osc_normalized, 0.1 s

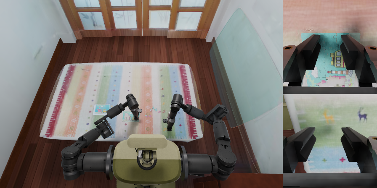R 330 -182 88, 0 0 -100, 100 -6 0, 41. L 446 77 20, 0 -13 -99, -100 3 0, 32. Camera -114 6 1331, 52 3 -86, 2 -100 -2

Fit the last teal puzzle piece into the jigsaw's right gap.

[0.000, 0.000, 0.000, 0.000, 0.000, 0.000, -0.09, 0.000, 0.005, 0.011, 0.000, 0.000, 0.000, -0.19]
